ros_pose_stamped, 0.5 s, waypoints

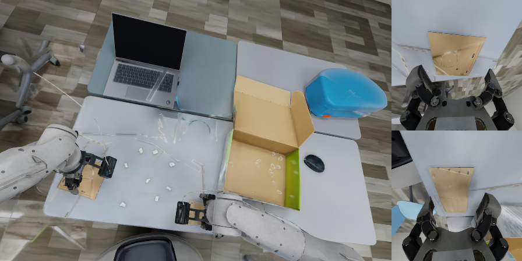R 295 -187 31, 4 4 -100, 98 -18 3, 102. L 444 244 46, -13 -1 -99, -98 18 13, 126. Camera 301 2 852, 36 -20 -91, -7 -98 19
right_pose: {position: {x: 0.2952, y: -0.1870, z: 0.0315}, orientation: {x: -0.767, y: -0.641, z: -0.030, w: 0.002}}
right_gripper: {position: 0.1021}
left_pose: {position: {x: 0.4441, y: 0.2436, z: 0.0457}, orientation: {x: 0.640, y: -0.765, z: -0.038, w: 0.056}}
left_gripper: {position: 0.1262}

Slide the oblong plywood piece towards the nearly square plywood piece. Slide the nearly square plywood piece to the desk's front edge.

right_pose: {position: {x: 0.2866, y: -0.1997, z: 0.0210}, orientation: {x: -0.751, y: -0.660, z: -0.006, w: 0.002}}
right_gripper: {position: 0.1016}
left_pose: {position: {x: 0.4454, y: 0.2464, z: 0.0294}, orientation: {x: 0.616, y: -0.783, z: -0.066, w: 0.053}}
